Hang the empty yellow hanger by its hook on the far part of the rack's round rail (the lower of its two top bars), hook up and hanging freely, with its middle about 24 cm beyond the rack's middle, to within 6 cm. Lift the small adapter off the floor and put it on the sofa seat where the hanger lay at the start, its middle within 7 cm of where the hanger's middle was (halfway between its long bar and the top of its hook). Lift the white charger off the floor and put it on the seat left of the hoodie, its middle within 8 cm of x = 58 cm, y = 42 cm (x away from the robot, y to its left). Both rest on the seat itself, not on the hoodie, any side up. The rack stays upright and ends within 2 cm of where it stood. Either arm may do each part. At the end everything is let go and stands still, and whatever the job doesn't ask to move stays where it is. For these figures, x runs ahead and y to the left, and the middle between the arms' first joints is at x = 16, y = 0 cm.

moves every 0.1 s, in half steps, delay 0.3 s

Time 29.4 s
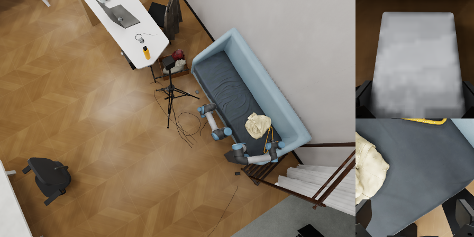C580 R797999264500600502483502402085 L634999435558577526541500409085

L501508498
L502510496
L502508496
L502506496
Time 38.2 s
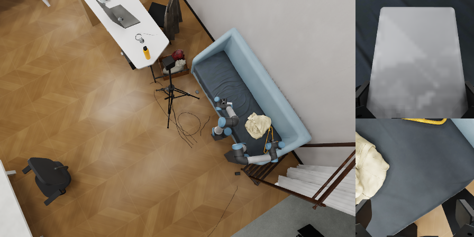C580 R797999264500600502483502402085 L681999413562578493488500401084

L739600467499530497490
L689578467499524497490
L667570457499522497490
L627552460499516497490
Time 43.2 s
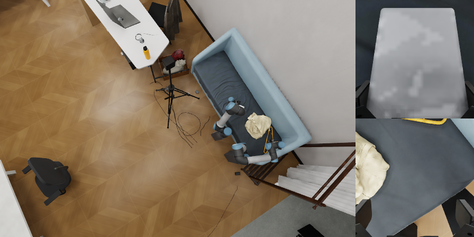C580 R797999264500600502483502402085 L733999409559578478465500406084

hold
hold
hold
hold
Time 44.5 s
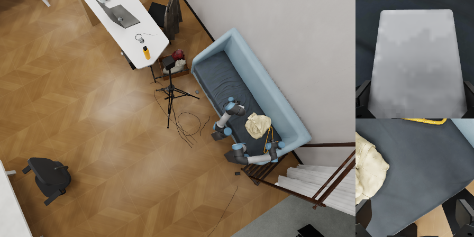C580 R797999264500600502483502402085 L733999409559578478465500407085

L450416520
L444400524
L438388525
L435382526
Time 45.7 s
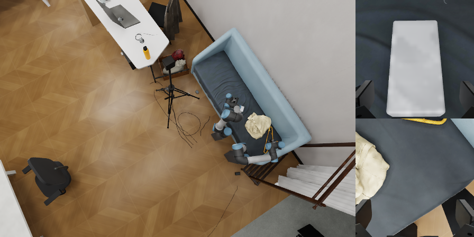C580 R797999264500600502483502402085 L718999414559578478465500406085

L503496504
L503496504
L503498504
L503498504
L503498504
L503498504
L503498504
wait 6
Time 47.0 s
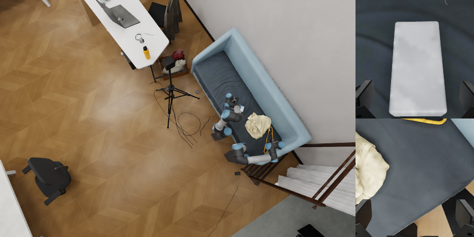C580 R797999264500600502483502402085 L718999415559578478465500406085

R504502500500498500500
R516510504500492500500
R534524509500482500500
R556540515500470500500
R575560521500456500500
R595580527498444499500
R607602534498432499500
R616622539498424499500
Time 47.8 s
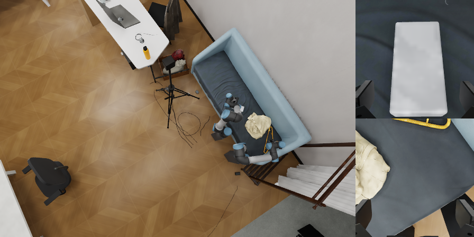C580 R800999265500600502489502401085 L718999415559578478465501406085

R620642543498416499500
R618658547498410499500
R613674548497406501500
R606684549497404501500
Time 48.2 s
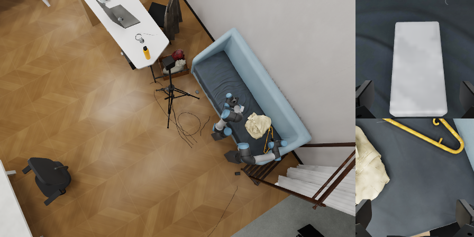C580 R813999268501600501515501401085 L718999415559578478465500407085

R592692548497404501500
R579696548499404502500
R564696546499408502500
R549690543499412502500
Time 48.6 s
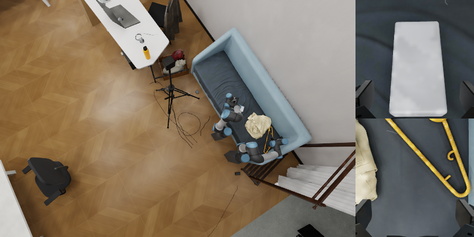C580 R827999274501600501551500414085 L718999415559578478465500406085

R536678538499418502500
R524662531500428500500
R515640527500438500500
R507614520500450500500
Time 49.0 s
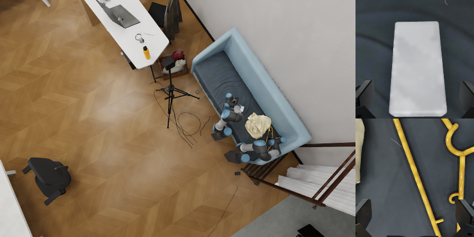C580 R836999280500600501580500440085 L718999415559578478465500406085

R501584514500464500500
R499556511499476502500
R497534505499486502500
R496520503499492502500
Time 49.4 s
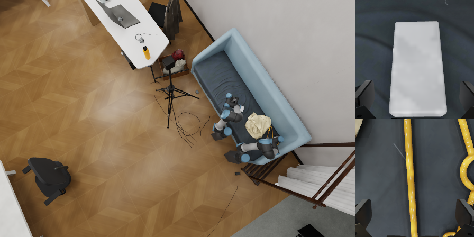C580 R839999283500600501593500463085 L718999415559578478465500406085

R497510501
R497506501
R497504501
R497504501
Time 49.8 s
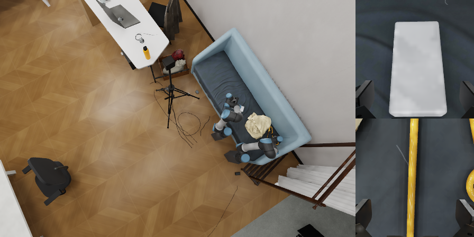C580 R839999284500600500596500471085 L718999415559578478465500406085

R497504501
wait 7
R500500500500500500484
R502502501500502500484
R501504503500502500484
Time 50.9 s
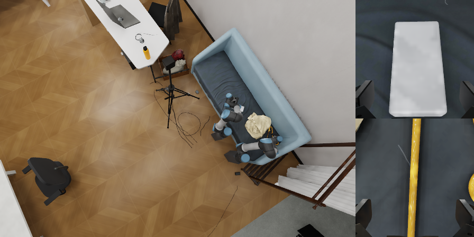C580 R839999284499600500596501472085 L718999415559578478465500406085

R501506503
R503506504500502500493
R503506504
R503506504
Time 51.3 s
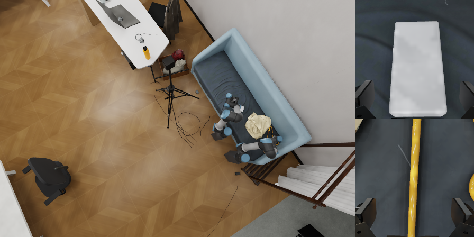C580 R839999284499600500596501471072 L718999415559578478465500406085

R503506504499502497484
R504504505499502497484
R504504505499502497484
R503506504
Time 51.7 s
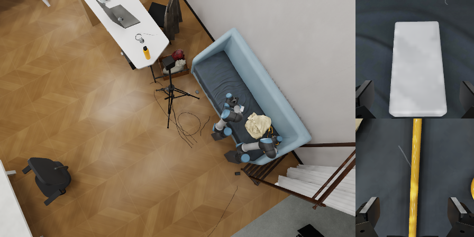C580 R838999284499600500596501471069 L718999415559578478465500406085

R502506505500502500493
R502508505
R502506505
R503506504500504500485
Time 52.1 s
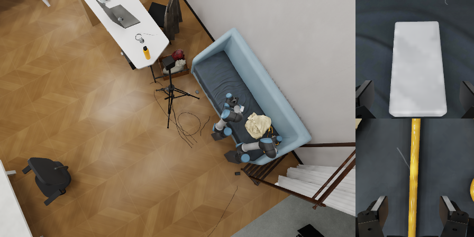C580 R839999285500600500595500470053 L718999415559578478465500406085

R504506505500504500485
R504504505500504500485
R504504505
R504504505501502498493
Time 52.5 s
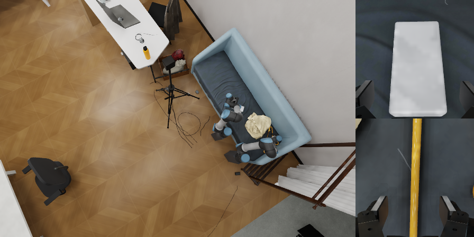C580 R838999285500600500595500470053 L718999415559578478465500406085

R506504506
R506504506
R503506506500502500490
R502506505500502500490
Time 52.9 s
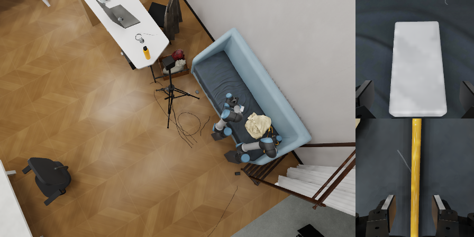C580 R838999286499600499595500468038 L718999415559578478465500406085

R502506505500502500490
R504506505
R504506505
R505506503
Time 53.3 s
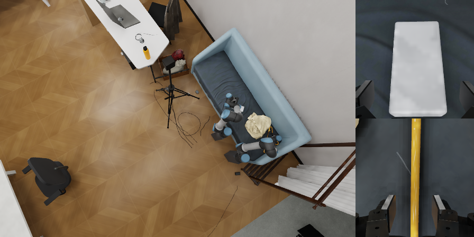C580 R839999286500600500595500468035 L718999415559578478465500406085

R505506503
R505506503
R505506503
R505504503
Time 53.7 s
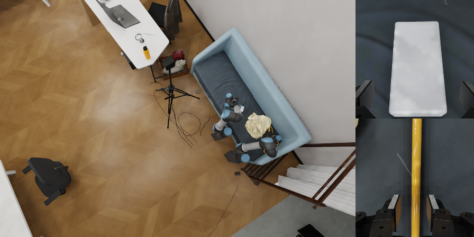C580 R838999286499600499595500468028 L718999415559578478465500406085

R505504503
R504504502
R504506502
R504506502
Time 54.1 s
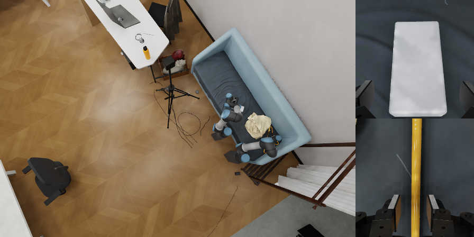C580 R839999286499600499595500468028 L718999415559578478465500406085

R504506502
R504506502
R502506501
R502506501
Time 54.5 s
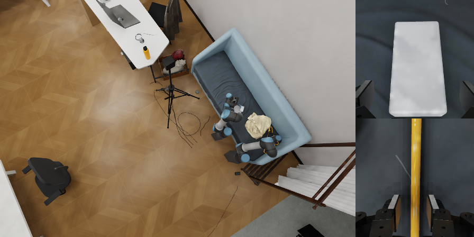C580 R839999287500600500595500468028 L718999415559578478465500406085

R502506501
R502506501
R502506501
R502508501
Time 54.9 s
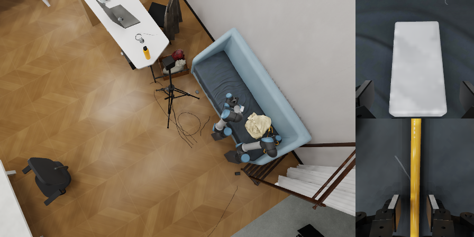C580 R839999287500600500595500468028 L718999415559578478465500406085

R502508501
R502508501
R502508501
R500508500
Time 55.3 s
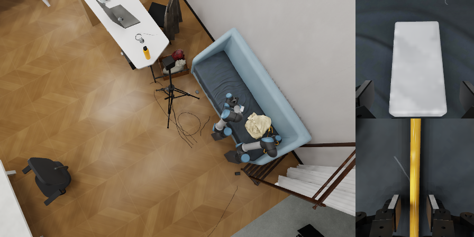C580 R839999287500600500595500468028 L718999415559578478465500406085

R500500500
hold
R500498500
R498496499
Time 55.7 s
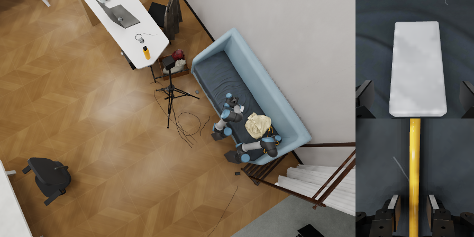C580 R839999287500600499595500468028 L718999415559578478465500406085

R498494499
R498494499
R498494499
R500494500
R500494500
R502494501
R502494501
R502494501
R502496501500500500472
R502496501500500500472
R502496501500500500472
R502496501
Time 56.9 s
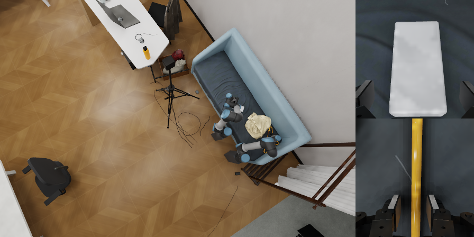C580 R838999287499600499595500468028 L718999415559578478465500406085

R504496502501500498482
R504496502501500498490
R504496502501500498490
R504498502501500498490
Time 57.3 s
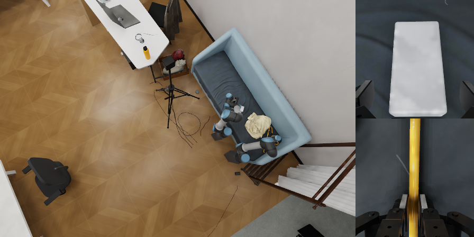C580 R838999286499600499595501468010 L718999415559578478465500406085

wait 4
R500488500
R500474500
R497448501
R495424502499500497490
R485388510499498490490
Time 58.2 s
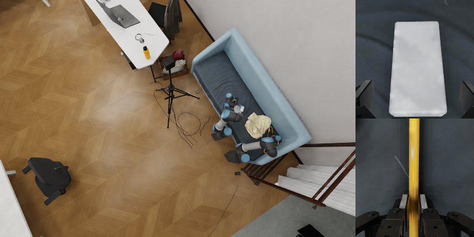C580 R839999287500600500595500468010 L718999415559578478465500407085

R474360518501496482490
R471362520500496479490
R469372519500496479490
R474410513500496484490
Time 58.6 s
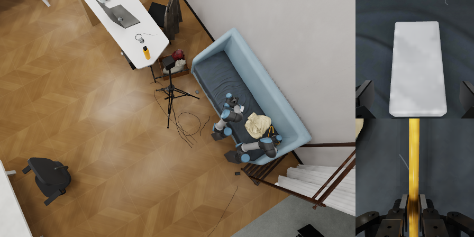C580 R838999287502600500595498468010 L718999415559578478465500406085

R482442508499498490490
R489470503
R493486501
R496496500
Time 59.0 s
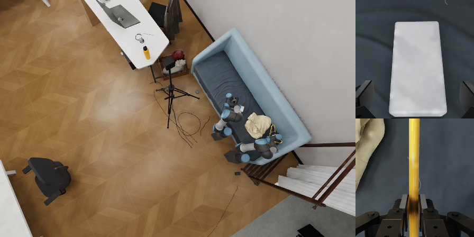C580 R835999290510599500595491470010 L718999415559578478465500406085

hold
hold
hold
hold
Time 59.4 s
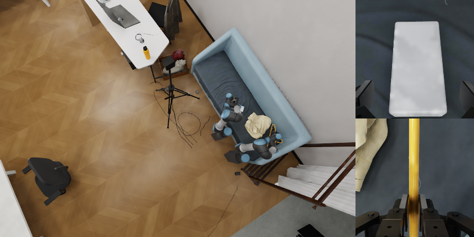C580 R834999290512599500595489470010 L718999415559578478465500407085

hold
R493482501502498496490
R486462504502496492490
R475418512501496485490
R466380520501494478490
R461350524502494471490
R458334527502492467490
R462330523501492464490
R468330517502492462490
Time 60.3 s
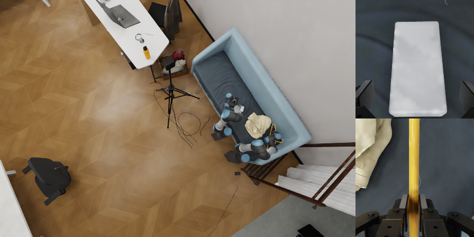C580 R831999291517599500594484471010 L718999415559578478465500406085

R479336505503490458490
R489342496502490455490
R501352482502490451490
R513360473501490448490
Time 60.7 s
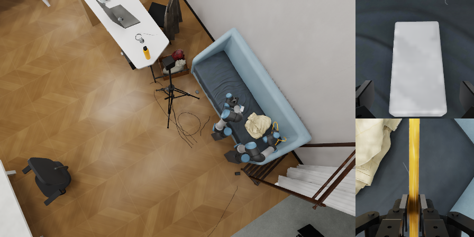C580 R827999294531595502592470474010 L718999415559578478465500406085

R525370459502488446490
R537378450501488444490
R547386439501488441490
R554390431501488439490
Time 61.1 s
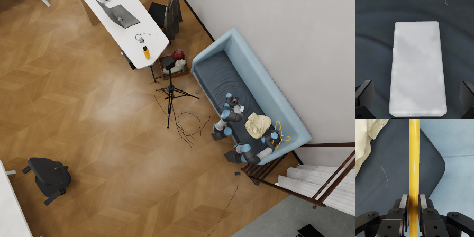C580 R827999293549587504585453478010 L718999415559578478465500407085

R559394425501488436490
R560396424502488435490
R561396422502486435490
R561396422502486435490
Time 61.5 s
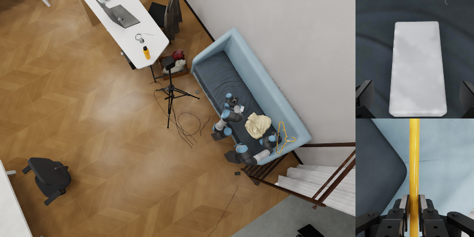C580 R832999286568573508573434481010 L718999415559578478465500407085

R561396422502486435490
R559396421501488436490
R559396421499488436490
R559396421499488436490
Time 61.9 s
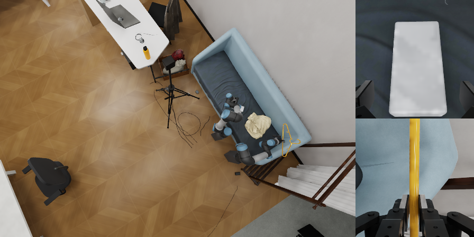C580 R840999277584552513554417484010 L718999415559578478465500407085

R559398421499488436490
R559398421499486436490
R559400421501486436490
R559400421501486436490
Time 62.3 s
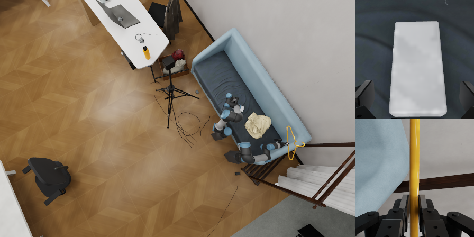C580 R847999268594528518530406485010 L718999415559578478465500407085

R558400420501486436490
R558400420499488436490
R558402420499488436490
R558402420499488436490
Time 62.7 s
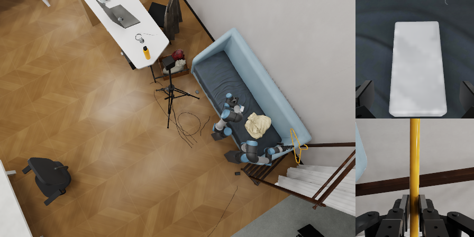C580 R854999258597502523505401485010 L718999415559578478465500407085

R558404420499486436490
R557404422501486436490
R544430440499490452490
R530454457499492468490
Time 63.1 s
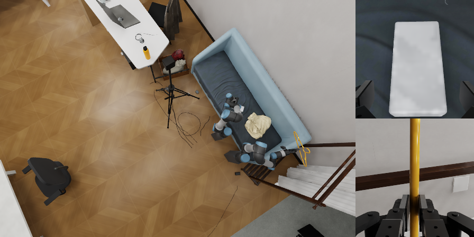C580 R861999249593475528479403484010 L718999415559578478465500407085

R518476476499496481490
R509490487499498490490
R507496492
R505500496
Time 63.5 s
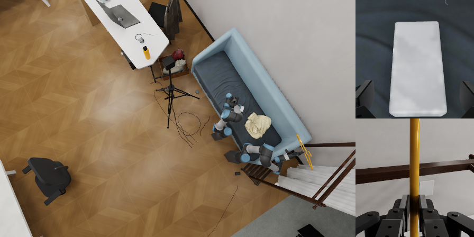C580 R866999242584456532460410483010 L718999415559578478465500407085

R505502496
R504502497
R504502497
R504502497
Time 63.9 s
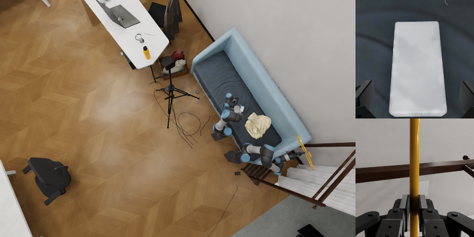C580 R867999241583454533457411483010 L718999415559578478465500407085

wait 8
R518486496502498505490
R536472492502496508490
R573444488505492516490
R602420481506488522490
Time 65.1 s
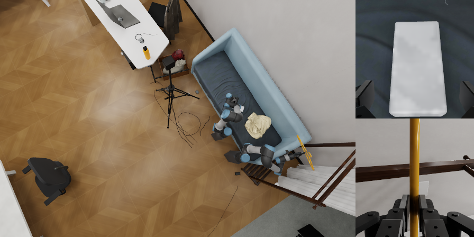C580 R868999240582454533457411483010 L718999415559578478465500406085

R626404478508484527490
R640394474509484530490
R646390475510482531490
R613414482508486523490
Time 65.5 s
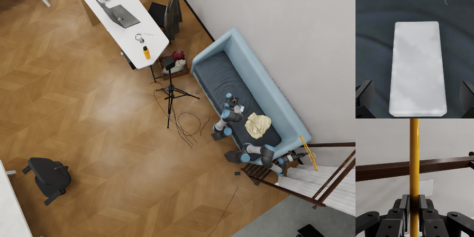C580 R875998238584458534463409481010 L718999415559578478465500407085

R614414483509486525490
R617412482509486525490
R630402480510484528490
R630396483509484530490
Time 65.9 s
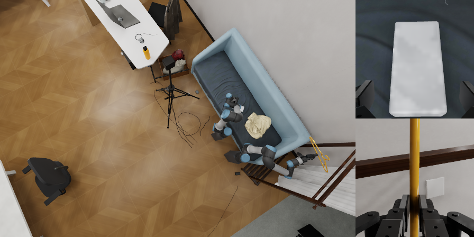C580 R892986235586467538475406475010 L718999415559578478465500407085

R625394484510482531490
R597396498511484529490
R569400511512484527490
R539406524513484526490
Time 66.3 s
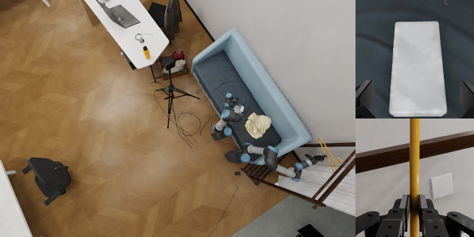C580 R907975232587475543487405471010 L718999415559578478465500407085

R518410533514486524490
R506412540514486524490
R497414542514486524490
R493424542512488520490
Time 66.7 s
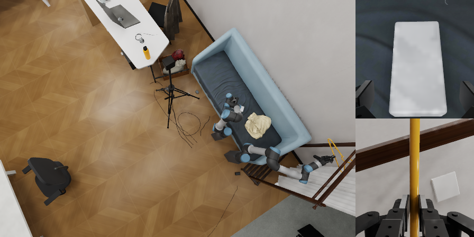C580 R916962233586483547500406466010 L718999415559578478465500407085

R489432540509490516490
R486446538506494510490
R482458536503496506490
R481466535
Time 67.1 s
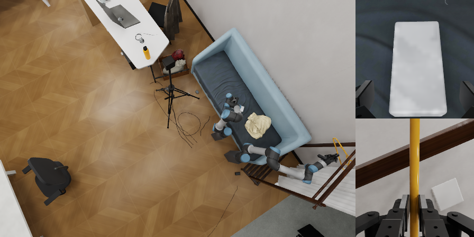C580 R917953237585488551511409461010 L718999415559578478465500407085

R479470534
R477472533
R476474530501498498490
R475474529
